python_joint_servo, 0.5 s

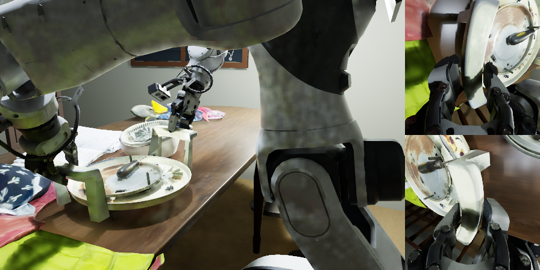R joints -158 85 140 -112 104 22 -22, 287 100 123, 19 46 -87, -3 -88 -47, 32. L joints 121 -27 -118 -95 -7 -16 -66, 300 453 123, 29 -47 -83, -2 -87 49, 30. Camera -191 800 332, 47 -85 -25, -87 -49 0
right.servo_j([-2.762, 1.486, 2.452, -1.958, 1.818, 0.383, -0.391])
right.gripper.move(0.032)
left.servo_j([2.118, -0.473, -2.055, -1.656, -0.121, -0.274, -1.160])
left.gripper.move(0.030)

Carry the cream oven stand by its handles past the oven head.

right.servo_j([-2.770, 1.493, 2.444, -1.948, 1.811, 0.371, -0.395])
right.gripper.move(0.000)
left.servo_j([2.110, -0.470, -2.038, -1.650, -0.114, -0.282, -1.146])
left.gripper.move(0.000)
